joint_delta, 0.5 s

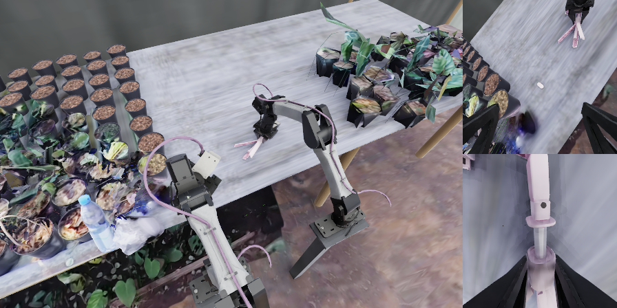R joints 7 139 115 -59 -3 72, 491 -176 913, 11 7 -99, -90 -42 -13, 27. L joints 3 54 54 -40 25 51, 286 193 1150, 71 -39 -59, -68 -61 -42, 90. Camera -168 285 1821, 56 -25 -79, -42 -91 0

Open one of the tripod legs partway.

R501419524483462488473 L403570344933579550500
